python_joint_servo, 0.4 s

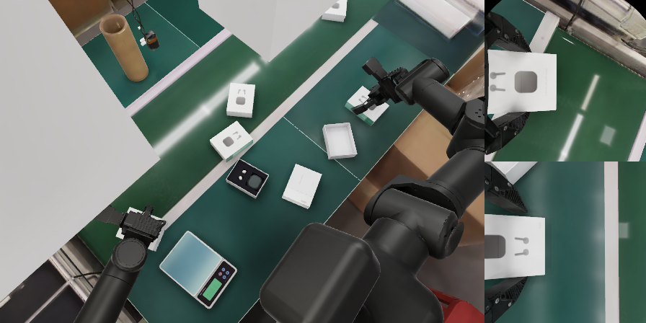R joints 34 -72 -17 -66 -51 34 34, 273 -724 10, 35 0 -94, 0 -100 0, 108. L joints -80 42 -105 -100 145 -3 68, 502 184 65, 31 13 -94, 41 -91 1, 98. Camera 166 59 1075, 24 -25 -94, -72 -69 0
right.servo_j([0.600, -1.248, -0.295, -1.154, -0.884, 0.595, 0.595])
right.gripper.move(0.108)
left.servo_j([-1.399, 0.739, -1.833, -1.744, 2.528, -0.055, 1.179])
left.gripper.move(0.098)

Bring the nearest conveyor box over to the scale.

left.servo_j([-1.532, 0.885, -1.925, -1.880, 2.302, 0.412, 0.929])
left.gripper.move(0.094)
